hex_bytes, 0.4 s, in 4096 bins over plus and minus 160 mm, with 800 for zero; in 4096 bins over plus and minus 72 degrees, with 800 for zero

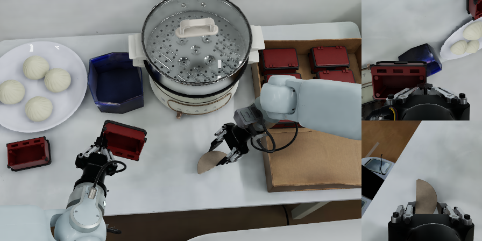R 94 1049 335, -46 86 -21, -42 0 91, 45. L -191 913 349, -1 48 88, -94 -30 16, 3. Camera 1094, 0 92 39, 100 0 0

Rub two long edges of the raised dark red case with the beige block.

78F7FE8F28038027E6FFF800800800800800800FFF
